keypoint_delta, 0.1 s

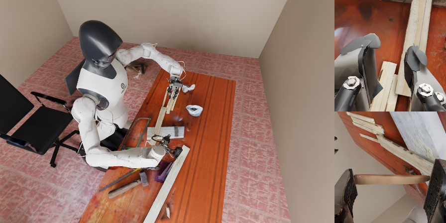R 2 1027 562, 30 58 76, -45 78 -43, 66. L 41 1007 926, -14 48 -87, -97 -23 4, 22. Camera 1170, 0 79 62, 100 0 0

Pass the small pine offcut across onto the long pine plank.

R507492483481566462518494485 L513496536504532518505527519
